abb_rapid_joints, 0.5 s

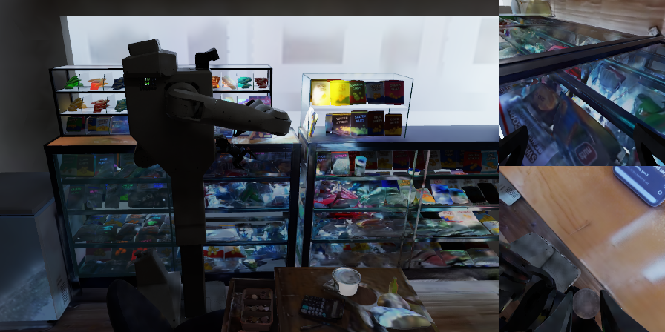R joints -77 -5 93 100 -39 -43 54, 282 302 62, -43 38 -82, 75 66 -9, 23. L joints -39 -3 6 -136 -89 -7 48, 352 248 -100, 75 1 -66, -66 1 -75, 89. Camera 62 -1807 640, 13 93 -34, 99 -14 0
T_ROB_R: MoveAbsJ [-77.5,-4.7,92.8,100.1,-39.2,-43.2,53.5], vmax, fine, tool0;
T_ROB_R: g_MoveTo 22.9;
T_ROB_L: MoveAbsJ [-38.9,-3.3,6.2,-136.2,-88.6,-6.6,47.8], vmax, fine, tool0;
T_ROB_L: g_MoveTo 89.1;

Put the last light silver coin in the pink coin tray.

T_ROB_R: MoveAbsJ [-76.9,-17.0,91.1,109.3,-44.7,-48.7,44.8], vmax, fine, tool0;
T_ROB_R: g_MoveTo 18.2;
T_ROB_L: MoveAbsJ [-39.1,-3.2,6.5,-136.2,-88.3,-6.7,47.8], vmax, fine, tool0;
T_ROB_L: g_MoveTo 89.0;
